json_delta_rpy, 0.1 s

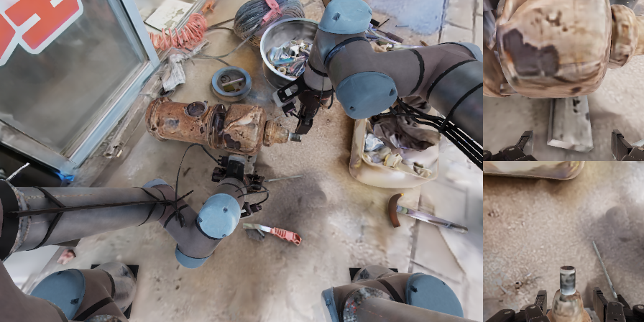R 442 -161 206, 0 3 -100, -98 21 1, 55. L 347 7 74, 63 -13 -77, -21 -98 -1, 87. Camera 71 -3 757, 41 1 -91, 1 -100 -1

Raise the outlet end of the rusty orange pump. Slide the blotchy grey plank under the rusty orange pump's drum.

{"right": {"position": {"x": 0.3, "y": -0.2, "z": -0.3}, "grip": 0.62}, "left": {"grip": 1.00}}
